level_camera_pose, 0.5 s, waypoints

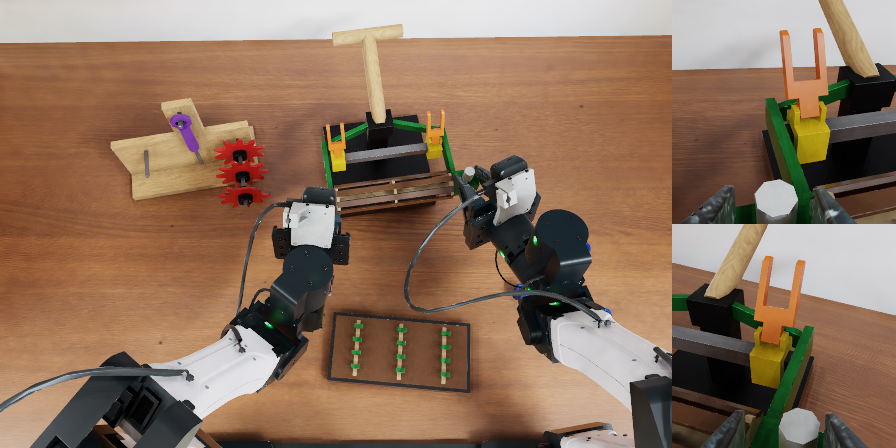R 178 720 359, -41 20 89, 91 0 42, 29. L -38 724 332, 11 21 97, 99 0 -11, 28. Camera 881, -2 93 37, 100 2 0
R544680340459520589591500542029 L491681333511521597599500489028

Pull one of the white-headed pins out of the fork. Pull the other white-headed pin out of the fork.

R545681340461521590592500539028 L491681333511521597599501489027
